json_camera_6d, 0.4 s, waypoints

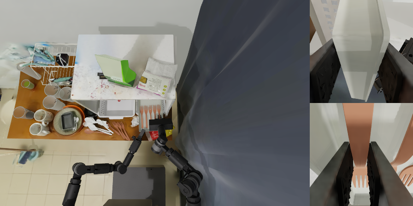R 35 104 1308, -4 -35 93, -100 6 -2, 10. L -85 207 1288, 46 -86 21, 0 -24 -97, 29. Camera 1458, 0 -25 -97
{"right": {"position": [0.035, 0.104, 1.308], "rotation": [0.052, 0.933, 0.355, -0.998, 0.062, -0.018], "gripper": 0.010}, "left": {"position": [-0.085, 0.207, 1.288], "rotation": [-0.886, -0.450, 0.110, -0.001, -0.236, -0.972], "gripper": 0.029}}

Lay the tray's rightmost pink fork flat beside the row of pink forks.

{"right": {"position": [0.015, 0.183, 1.191], "rotation": [0.051, 0.933, 0.356, -0.998, 0.062, -0.018], "gripper": 0.000}, "left": {"position": [-0.084, 0.207, 1.288], "rotation": [-0.886, -0.450, 0.110, -0.001, -0.236, -0.972], "gripper": 0.000}}
